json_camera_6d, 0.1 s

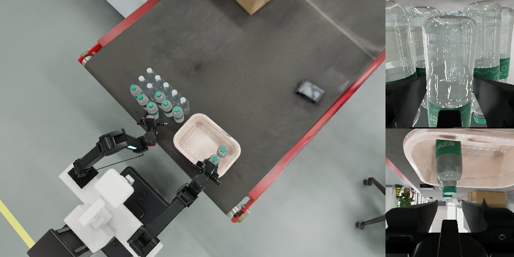R 96 167 1252, 51 -57 64, -81 -57 14, 44. L -222 -97 1453, 4 -96 28, -100 -5 -1, 57. Camera 1488, 0 -23 -97
{"right": {"position": [0.096, 0.167, 1.252], "rotation": [-0.292, 0.590, 0.753, -0.808, -0.573, 0.135], "gripper": 0.044}, "left": {"position": [-0.222, -0.097, 1.453], "rotation": [-0.023, 0.281, 0.959, -0.999, -0.046, -0.010], "gripper": 0.057}}

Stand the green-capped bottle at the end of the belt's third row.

{"right": {"position": [0.104, 0.158, 1.265], "rotation": [-0.292, 0.590, 0.753, -0.808, -0.573, 0.136], "gripper": 0.044}, "left": {"position": [-0.217, -0.106, 1.460], "rotation": [0.009, 0.274, 0.962, -0.999, -0.038, 0.020], "gripper": 0.016}}
